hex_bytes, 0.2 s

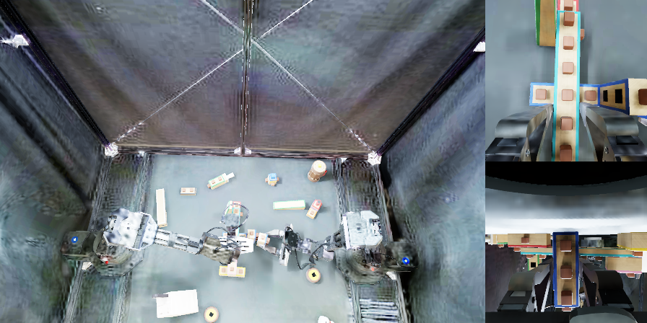R 107 1198 255, -94 26 22, -23 0 -97, 31. L -10 1197 257, 8 90 42, 100 -7 -3, 31. Camera 1246, 2 90 44, 100 -2 0

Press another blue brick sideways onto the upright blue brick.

8057D681081C80280CFFF8007FF7FB800800800FFF
